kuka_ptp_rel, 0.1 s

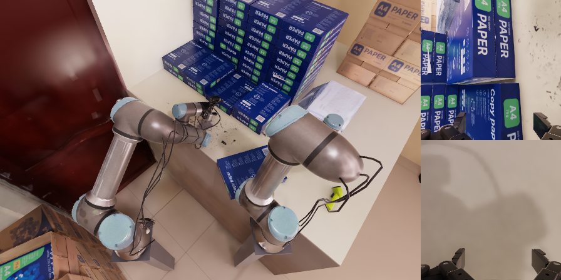R joints 37 -82 128 -136 -90 -159, 368 -568 52, 0 0 -100, -96 -28 0, 88. L joints 56 -37 92 -205 -110 -82, 713 -123 82, 48 -74 -47, -30 37 -88, 88. Camera -190 -11 1082, 56 -4 -83, -5 -100 1

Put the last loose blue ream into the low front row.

L: PTP_REL {A1 -0.99, A2 -0.90, A3 2.53, A4 -2.02, A5 0.12, A6 -0.16}
L: GRIP(87.2)
